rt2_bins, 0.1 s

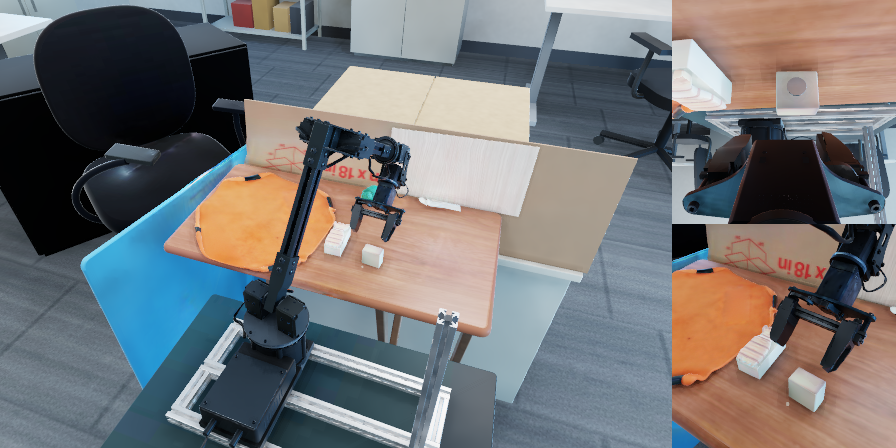R 253 -67 71, -81 6 -59, -8 -100 1, 51. Camera -369 -241 614, 72 28 -64, 37 -93 0

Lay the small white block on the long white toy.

0 128 127 126 128 132 127 0
